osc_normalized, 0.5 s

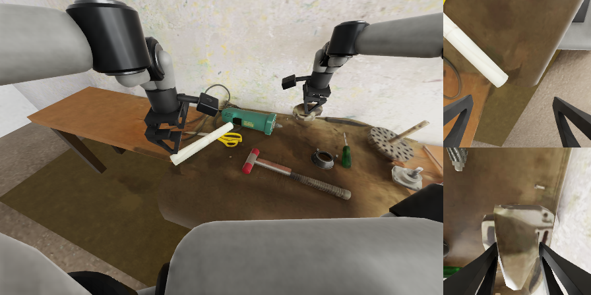R 559 -248 98, 9 -4 -99, 95 -28 10, 45. L 356 179 153, 3 0 -100, -100 1 -3, 89. Base. Camera 62 61 411, 70 2 -72, -1 -100 -3

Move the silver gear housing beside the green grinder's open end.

[0.031, 0.232, -0.081, -0.016, -0.002, -0.008, 0.99, 0.000, 0.000, 0.000, 0.000, 0.000, 0.000, -0.98, 0.000, 0.000, 0.000]
